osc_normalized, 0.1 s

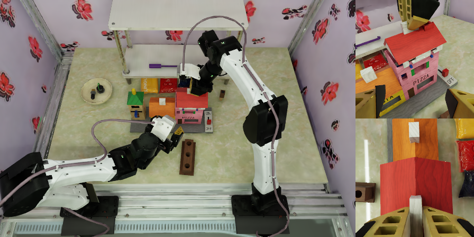R 379 -67 198, -1 45 -89, 100 -2 -2, 10. L 239 13 191, 82 -50 -27, -54 -84 -10, 61. Camera -166 -4 952, 49 -1 -87, -1 -100 0

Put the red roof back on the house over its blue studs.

[0.000, -0.001, -0.007, -0.010, 0.001, 0.000, 1.00, 0.000, 0.000, 0.000, 0.000, 0.000, 0.000, -0.29]
